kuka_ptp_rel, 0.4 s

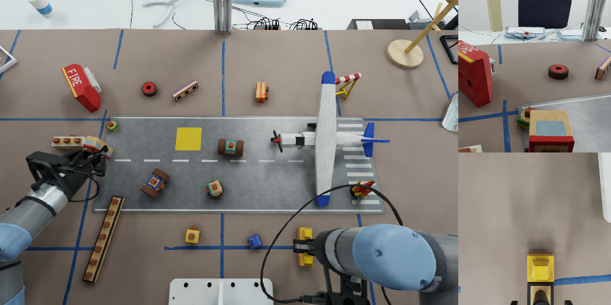R joints 11 -83 125 -89 97 -92, 202 -228 71, 0 0 -100, 9 100 0, 48. L joints -18 -92 -89 -163 -48 -56, 477 360 51, 84 -20 -50, -23 -97 1, 32. Camera 226 -18 691, 35 -1 -94, -1 -100 1

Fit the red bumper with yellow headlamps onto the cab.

R: GRIP(48.8)
L: PTP_REL {A1 -0.14, A2 0.23, A3 -0.61, A4 0.48, A5 -0.22, A6 0.04}
L: GRIP(0.0)
